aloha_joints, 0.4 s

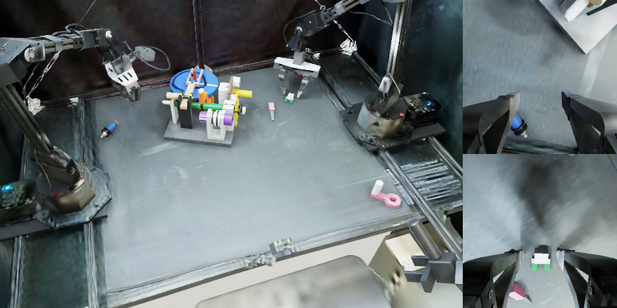R joints -62 10 35 17 52 57, 237 -272 14, -19 15 -97, -63 -78 0, 42. L joints 55 -5 30 -12 62 40, 232 259 112, -7 -20 -98, -94 -31 13, 44. Camera -712 228 864, 64 -19 -74, -29 -96 0
[0.956, -0.091, 0.519, -0.215, 1.084, 0.703, 0.73, -1.073, 0.169, 0.606, 0.299, 0.900, 0.993, 0.70]

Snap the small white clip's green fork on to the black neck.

[1.037, -0.105, 0.613, -0.066, 1.033, 0.421, 0.74, -1.073, 0.169, 0.606, 0.299, 0.900, 0.993, 0.69]
